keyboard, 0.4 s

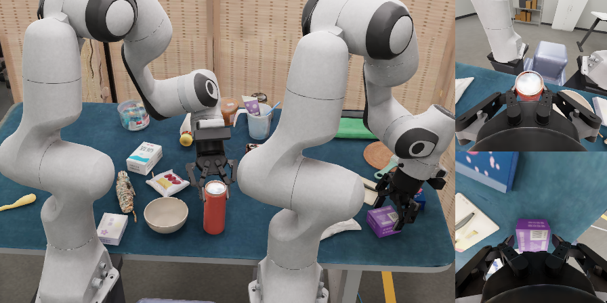R 423 1052 1095, -29 95 -11, 33 0 -94, 85. L -32 971 1093, 12 64 -76, -98 -5 -19, 51. Camera 1088, 0 61 80, 100 0 0

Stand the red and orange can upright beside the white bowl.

L> x40
